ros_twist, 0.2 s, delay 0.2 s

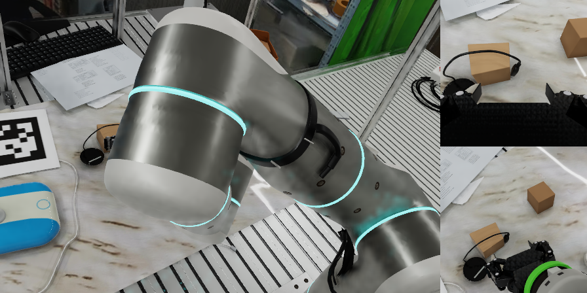R 604 107 70, 67 -22 -71, -30 -95 1, 80. Camera -33 464 831, 49 -52 -70, -54 -81 23

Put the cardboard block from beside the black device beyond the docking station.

twist: {linear: {x: 0.012, y: 0.025, z: -0.004}, angular: {x: -0.01, y: -0.01, z: 0.06}}
gripper: {position: 0.080}
